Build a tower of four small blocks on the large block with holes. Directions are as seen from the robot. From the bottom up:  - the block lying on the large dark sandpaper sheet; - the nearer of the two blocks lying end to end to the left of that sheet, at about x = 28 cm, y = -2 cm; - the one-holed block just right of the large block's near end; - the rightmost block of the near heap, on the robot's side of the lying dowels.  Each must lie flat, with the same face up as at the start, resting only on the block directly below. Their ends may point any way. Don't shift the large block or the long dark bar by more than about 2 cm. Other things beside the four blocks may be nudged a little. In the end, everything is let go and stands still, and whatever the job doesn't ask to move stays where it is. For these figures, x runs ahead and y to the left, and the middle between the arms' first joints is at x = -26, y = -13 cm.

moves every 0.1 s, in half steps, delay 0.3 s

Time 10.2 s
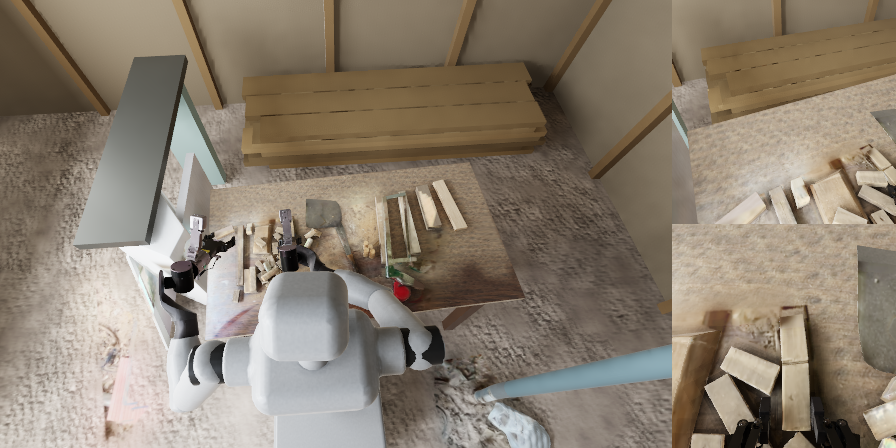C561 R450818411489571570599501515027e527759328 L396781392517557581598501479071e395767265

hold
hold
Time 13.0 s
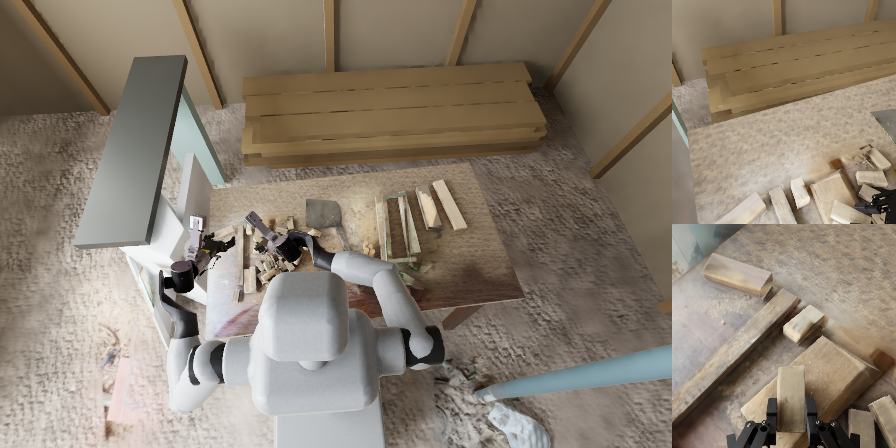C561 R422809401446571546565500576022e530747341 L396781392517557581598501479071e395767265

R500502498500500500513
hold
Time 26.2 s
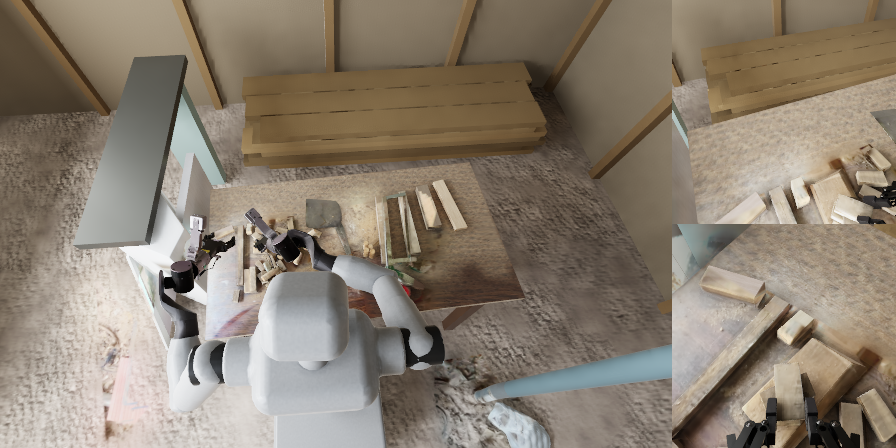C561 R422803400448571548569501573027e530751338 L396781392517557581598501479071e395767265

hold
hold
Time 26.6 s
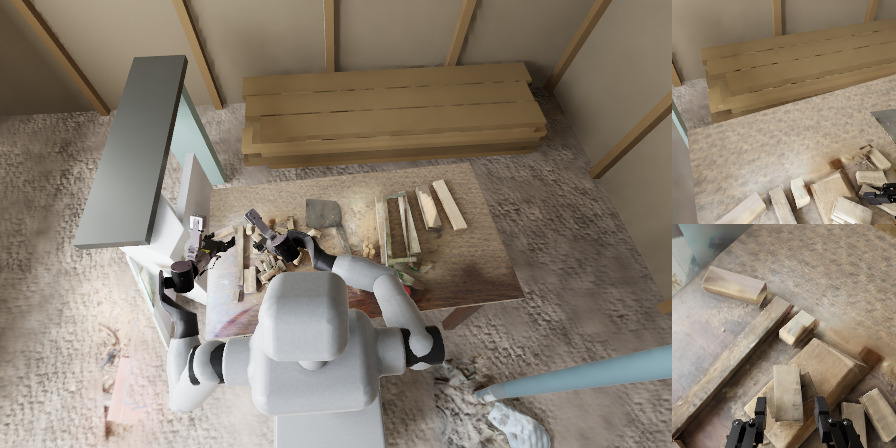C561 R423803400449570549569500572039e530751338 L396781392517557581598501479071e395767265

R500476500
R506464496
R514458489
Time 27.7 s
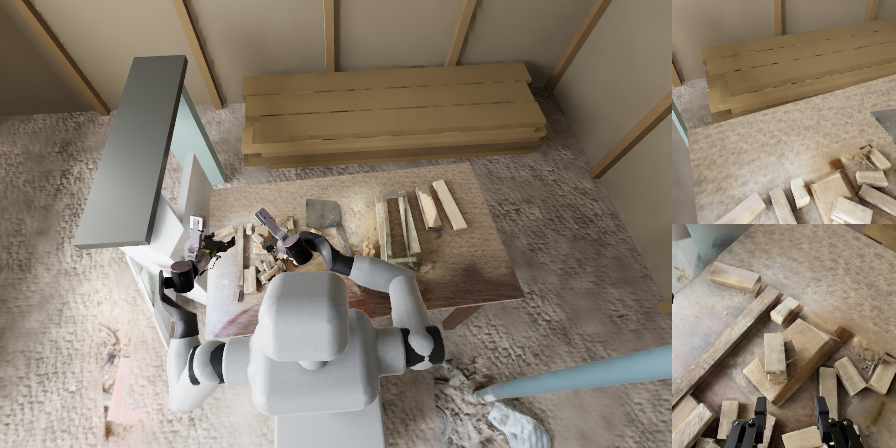C561 R435790393449570549569500572039e544752338 L396781392517557581598501479071e395767265

hold
hold
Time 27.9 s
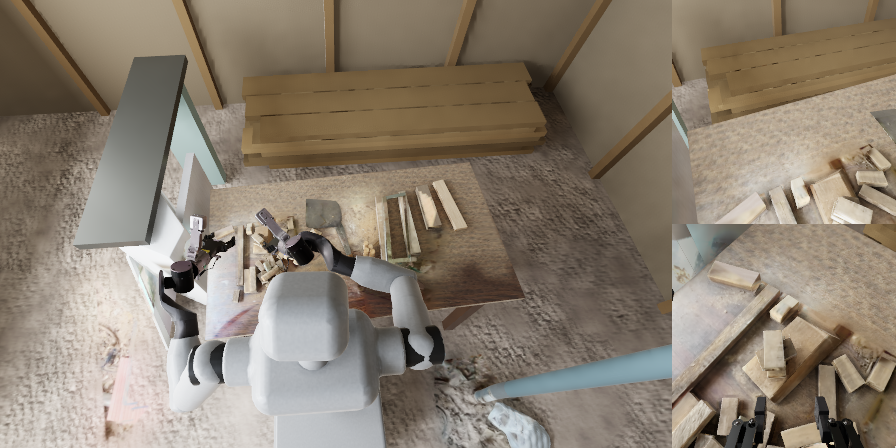C561 R435790393449570549569500572039e545752337 L396781392517557581598501479071e395767265

hold
hold
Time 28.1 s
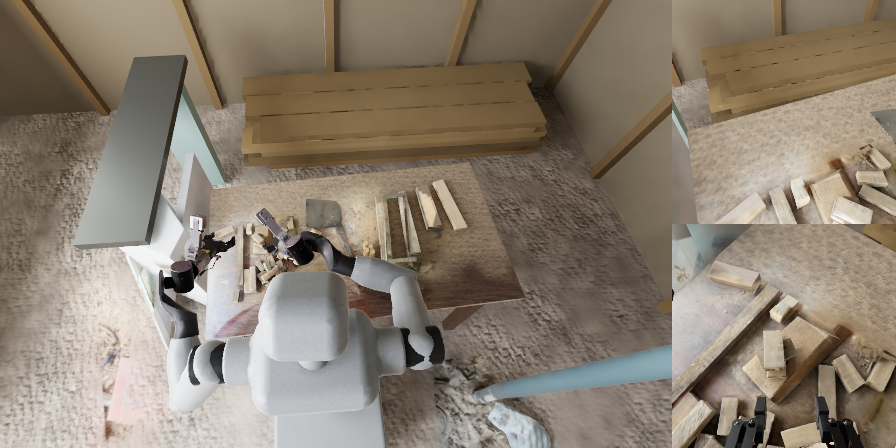C561 R435790393449570549569500572039e545752337 L396781392517557581598501479071e395767265

hold
hold
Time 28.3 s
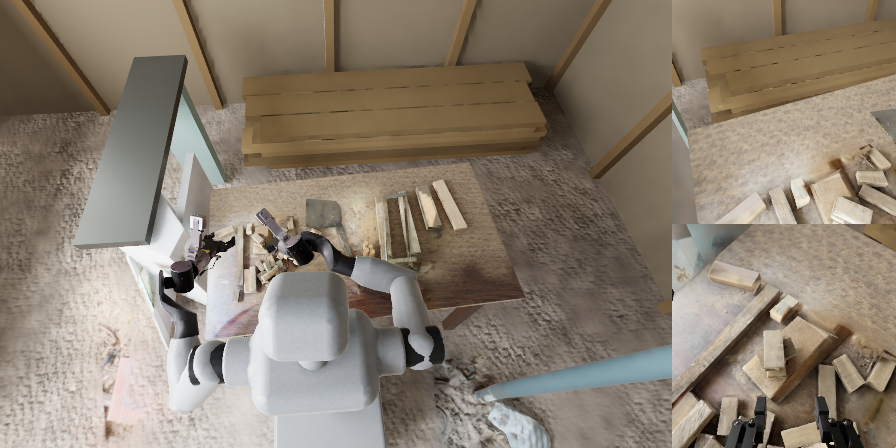C561 R435790393449570549569500572039e545752337 L396781392517557581598501479071e395767265

hold
hold
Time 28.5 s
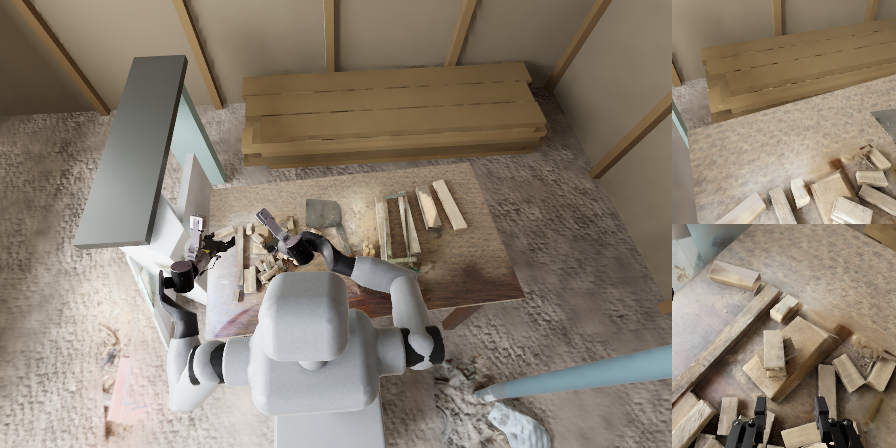C561 R435790393449570549569500572039e545752337 L396781392517557581598501479071e395767265

hold
hold
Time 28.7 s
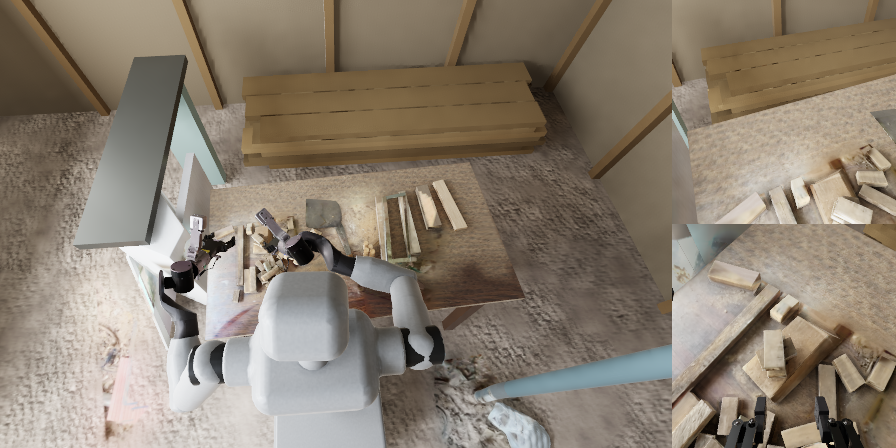C561 R435790393449570549569500572039e545752337 L396781392517557581598501479071e395767265

hold
hold
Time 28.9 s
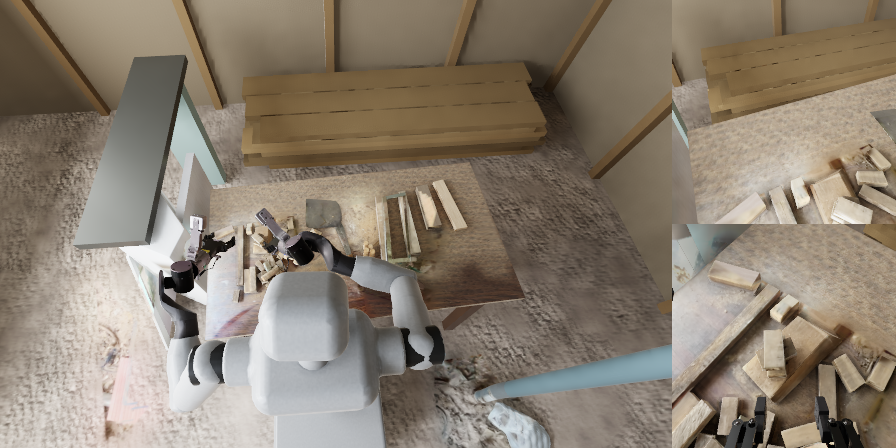C561 R435790393449570549569500572039e545752337 L396781392517557581598501479071e395767265

done
